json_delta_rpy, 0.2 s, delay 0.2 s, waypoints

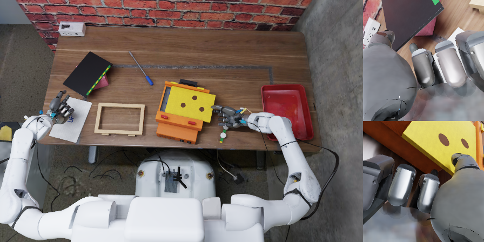R 503 -185 98, 34 94 -8, 7 7 100, 33, tips -20 -136 248, -18 -177 249, -3 -137 150, 18 -140 143, 34 -152 127. L 545 543 134, 92 -37 -11, -10 4 -99, 31, tips -46 146 238, -45 184 237, -19 146 142, 0 150 132, 19 159 122. Camera 29 -29 1306, 32 0 -95, 3 -100 1

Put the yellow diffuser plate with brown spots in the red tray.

{"right": {"position": {"x": 5.7, "y": 10.2, "z": -2.0}, "rotation": {"roll": 0.1, "pitch": -0.2, "yaw": 0.0}, "grip": 0.27, "thumb": {"thumb_x": 1.8, "thumb_y": -3.7, "thumb_z": -1.4}, "index": {"index_x": 1.6, "index_y": 4.8, "index_z": -1.6}}, "left": {"position": {"x": 1.6, "y": -60.0, "z": 10.0}, "rotation": {"roll": 8.0, "pitch": -3.6, "yaw": -8.8}, "grip": 0.38, "index": {"index_x": -0.4, "index_y": 1.1, "index_z": 0.3}}}
